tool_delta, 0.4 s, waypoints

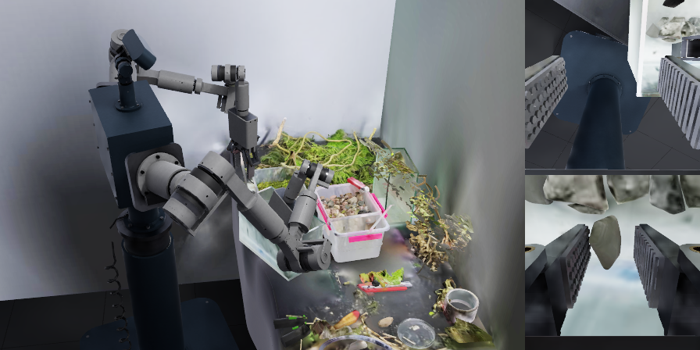R 11 1274 1483, -32 94 9, 56 27 -79, 29. L -58 1076 1600, 0 100 0, 62 0 -78, 59. Camera 1315, 0 56 83, 100 0 0

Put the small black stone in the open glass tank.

R497500468500500500501 L500500500500500500502
